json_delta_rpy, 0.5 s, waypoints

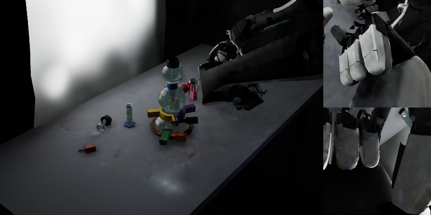R 536 -265 35, 29 92 -28, -61 40 68, 22, tips 44 98 68, 46 49 73, 27 74 5, 40 74 -9, 51 73 -27. L 442 -173 53, 62 2 -78, 13 -99 8, 48, tips 34 -110 71, 35 -37 73, 12 -75 5, 24 -76 -10, 38 -77 -26. Camera -248 942 737, 56 -66 -51, -76 -65 0

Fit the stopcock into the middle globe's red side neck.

{"right": {"rotation": {"roll": 0.0, "pitch": -0.1, "yaw": 0.0}, "grip": 0.29, "thumb": {"thumb_x": 0.0, "thumb_y": -0.2, "thumb_z": 0.0}, "index": {"index_x": 0.0, "index_y": 0.6, "index_z": -0.2}, "ring": {"ring_x": -0.1, "ring_y": 0.0, "ring_z": -0.1}}, "left": {"position": {"x": 0.7, "y": -0.9, "z": -18.8}, "grip": 0.57, "thumb": {"thumb_x": 0.1, "thumb_y": 0.6, "thumb_z": -0.1}, "index": {"index_x": 0.0, "index_y": -0.6, "index_z": -0.1}, "little": {"little_x": -0.1, "little_y": 0.0, "little_z": -0.1}}}
